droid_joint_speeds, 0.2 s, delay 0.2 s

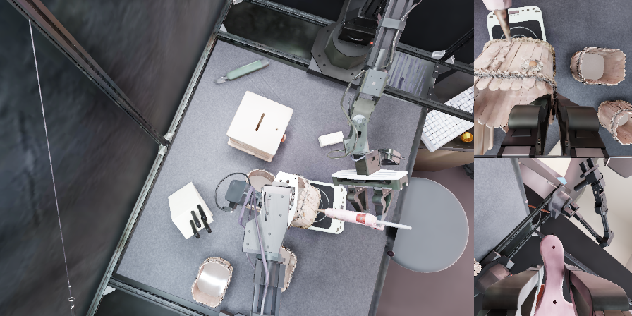R joints 5 0 24 98 27 126, -142 44 259, -52 78 -34, -61 -6 79, 22. L joints 12 8 -1 -11 89 -79, 37 103 199, -21 6 -97, -3 100 7, 3. Camera 135 148 914, 7 -20 -98, -94 -35 0

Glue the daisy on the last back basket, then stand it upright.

[0.00, 0.00, 0.01, 0.01, 0.00, -0.02, 1.00, -0.39, -0.30, 0.35, 0.40, 0.06, -0.48, 1.00]
